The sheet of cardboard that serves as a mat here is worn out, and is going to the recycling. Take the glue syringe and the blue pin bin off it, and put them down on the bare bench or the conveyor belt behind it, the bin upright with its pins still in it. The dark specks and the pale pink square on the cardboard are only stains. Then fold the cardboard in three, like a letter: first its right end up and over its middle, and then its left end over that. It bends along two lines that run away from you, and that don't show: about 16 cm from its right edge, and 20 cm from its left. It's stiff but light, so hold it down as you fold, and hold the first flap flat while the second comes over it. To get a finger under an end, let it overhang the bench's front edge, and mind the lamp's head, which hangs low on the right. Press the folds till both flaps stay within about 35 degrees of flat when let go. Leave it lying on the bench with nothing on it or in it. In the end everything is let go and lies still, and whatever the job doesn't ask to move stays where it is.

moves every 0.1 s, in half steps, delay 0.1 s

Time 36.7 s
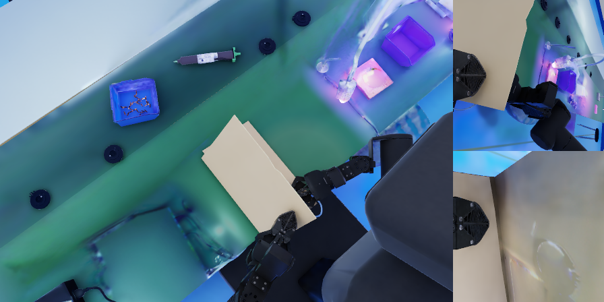C576 R530735269415531458455498589000e651663286 L542707267553548570580499441000e497636146

R513524499500500493500 L516544570510510497500
R513522499500500493500 L515548556508506498500
R513522499500500493500 L514546546508504498500
R519512500500500493500 L507532524
R525500503500500493500 L501518509502500499500
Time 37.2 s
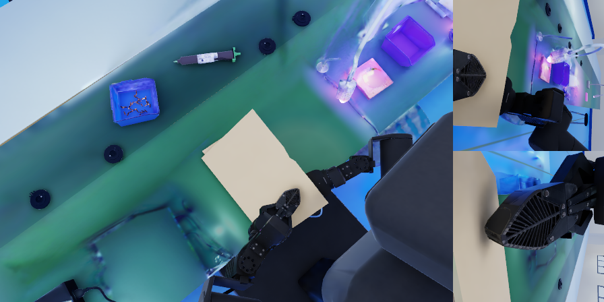C576 R530735270415532458455499590000e653661287 L547716279559541570577500436000e501653156

R556486520501500495500 L499512503
R577470535 L498516501
R594470525502506496500 L501522502500500500500
R604476502501510495500 L502530503
R611492456501518490500 L503530501498502501500
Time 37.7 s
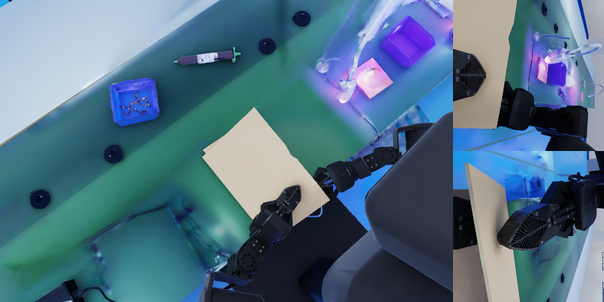C576 R546730274415535461458499591000e663652289 L548717281560538571576501435000e503656159

R606502429503526489500 L500526500
R579508410498526489500 L508542505500500500500
R550516421498524489500 L512560509501498497500
R490522438499522491500 L512572509
R449530447499520491500 L510574505500500500500
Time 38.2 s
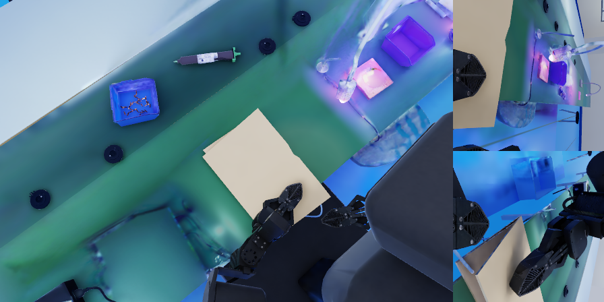C576 R564732259412543481478499598000e673640279 L550725283561535571576500435000e506660163

R431522463500518496500 L505556501
R435520469501516497500 L501540497
R463512485502510499500 L499526494
R489504493 L496522493
R501504502 L495508491
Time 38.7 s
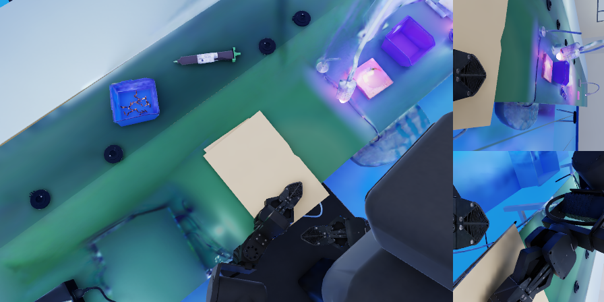C576 R552737251412546492491500600000e667647265 L552732285561533572576501435000e508664168

L494492490
L492472486
L489460486
L474452473
L462442465
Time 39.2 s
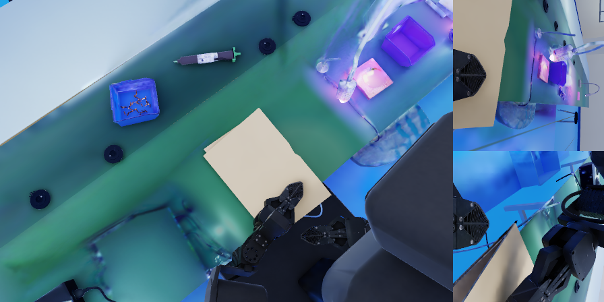C576 R552737251412546492491500600000e667647265 L550724283561534572576500435000e506660163

L454446462e473454456
L455448464e476454461
L472474477
L490494492
hold
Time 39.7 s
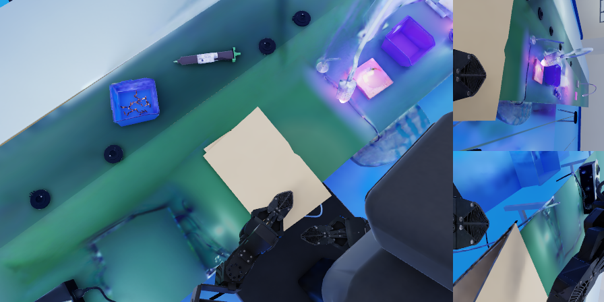C576 R552737251412546492491499600000e667647265 L542713277561535571576500435000e500651155

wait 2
R494500518499498498500 L476492480500500500520
R490500534499496498500 L454484462500500500520
R481496549 L430478446500500500540
R478498548501496502500 L422472437500500500536
R473496544 L427480441499500503540
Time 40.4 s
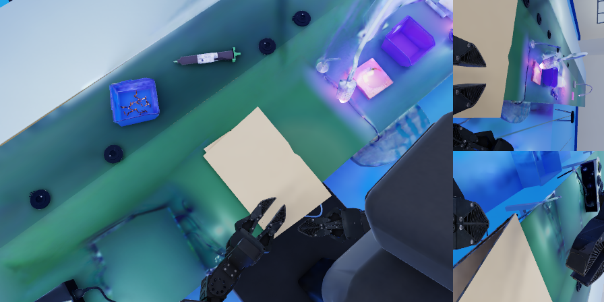C576 R550738257413547489488501599000e667648268 L532709269561533572576500435032e495644151

R472498543 L439486450497500502531
R472496535 L468494470498500501520
R476496533 L490502487498502501509e504494495
R485496521 L501502497
R490494515
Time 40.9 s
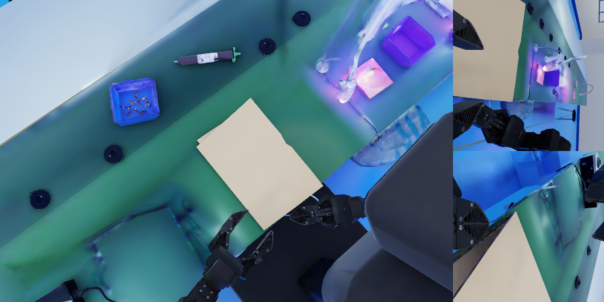C576 R545738264413547488486501599000e665650271 L522706261561535571576500435070e489634148

R492494517
R492494517
R492494517
R492494517
R492494517
R492494517
R492494517
R492494517
R492494517
R492494517
R492494517
R511486510
R532476502
R560462499501502502514
R579454494499500498509
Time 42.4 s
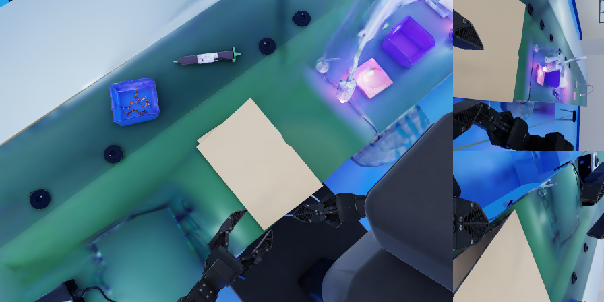C576 R549734265412546490488500599001e668646273 L522706261561535571576500435070e489634148

R585442514499500498536
R587430527500498500530
R575438532500498500540
R562448528499498498540
R533472513499498498530
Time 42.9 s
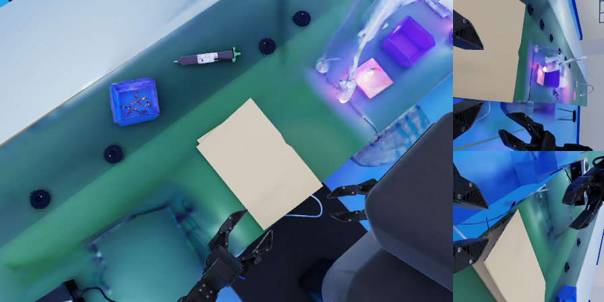C576 R568720271412546490489499599048e679628284 L522706261561535571576500435070e489634148

R512490500499498498516
R501496497500500500505
hold
hold
hold
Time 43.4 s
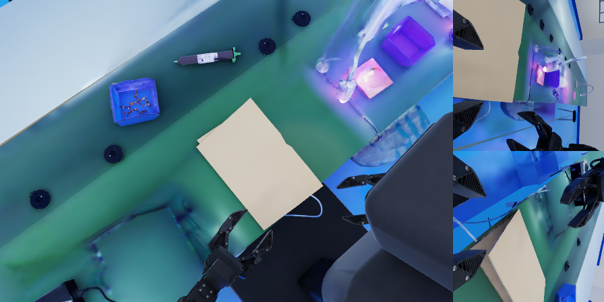C576 R571718272412547490488499599070e680623288 L522706261561535571576500435070e489634148

hold
hold
hold
hold
hold
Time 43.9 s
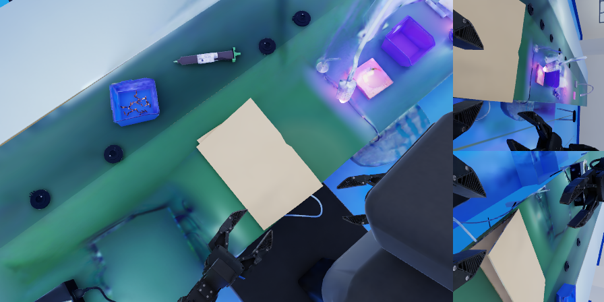C576 R571717272412547490488499599070e680623288 L522706261561535571576500435070e489634148

hold
hold
hold
hold
hold
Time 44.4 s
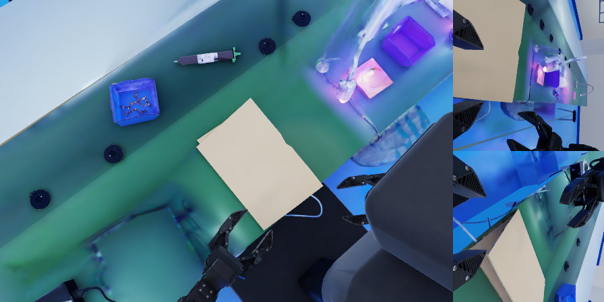C576 R571717272412547490488499599070e680623288 L522706261561535571576500435070e489634148

done
